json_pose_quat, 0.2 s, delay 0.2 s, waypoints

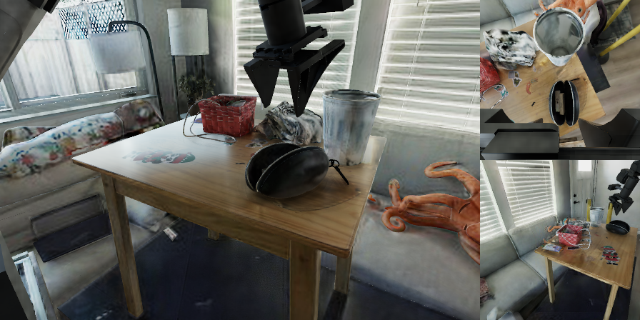R 460 -155 146, 39 -5 -92, -14 -99 -1, 74. Camera 105 -440 244, 62 67 -40, 73 -68 -1
{"arm": {"position": [0.460, -0.155, 0.146], "rotation": [0.010, 0.978, -0.070, 0.198], "gripper": 0.074}}

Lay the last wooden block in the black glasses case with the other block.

{"arm": {"position": [0.459, -0.155, 0.149], "rotation": [0.012, 0.977, -0.064, 0.204]}}
